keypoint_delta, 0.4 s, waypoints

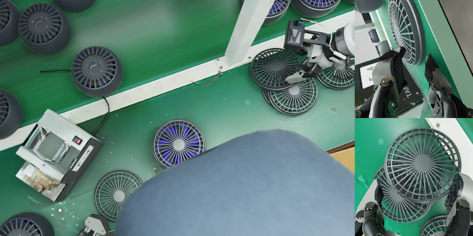R 287 948 297, -60 80 -7, 23 25 94, 91. L -195 1001 -101, 46 47 75, -24 88 -40, 25. Camera 1024, 0 99 17, 100 0 0

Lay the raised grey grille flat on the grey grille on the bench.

R501493498500500503498498494 L500500500499504498501496502
